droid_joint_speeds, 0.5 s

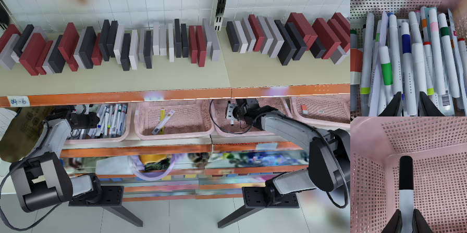R joints 25 81 48 -17 9 26, 349 -220 106, 64 12 -76, -2 -98 -18, 11. L joints 17 70 43 -32 19 12, 299 384 108, 57 -17 -81, -6 -99 16, 16. Camera -178 20 867, 55 1 -84, 1 -100 -1

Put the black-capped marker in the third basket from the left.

[-0.18, 0.20, -0.12, 0.24, 0.02, -0.22, 1.00, 0.29, 0.21, 0.02, 0.27, -0.11, 0.46, 0.84]
